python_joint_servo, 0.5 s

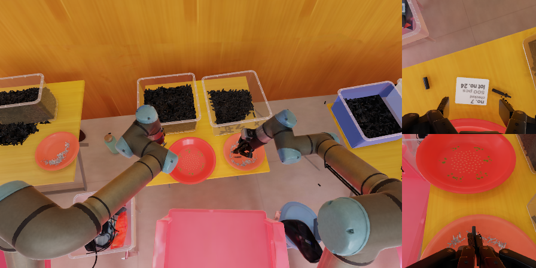R joints 94 -62 101 -131 -59 95, 587 -166 67, 0 52 -86, 100 0 0, 4. L joints 55 -57 87 -121 -92 71, 620 190 55, -1 -3 -100, 96 -27 0, 70. Camera 123 31 1129, 47 -3 -88, -7 -100 0
right.servo_j([1.633, -1.089, 1.769, -2.283, -1.037, 1.655])
right.gripper.move(0.004)
left.servo_j([0.957, -0.997, 1.520, -2.108, -1.605, 1.240])
left.gripper.move(0.070)

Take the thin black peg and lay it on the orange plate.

right.servo_j([1.555, -1.122, 1.819, -2.257, -1.145, 1.563])
right.gripper.move(0.000)
left.servo_j([0.982, -0.996, 1.540, -2.112, -1.579, 1.304])
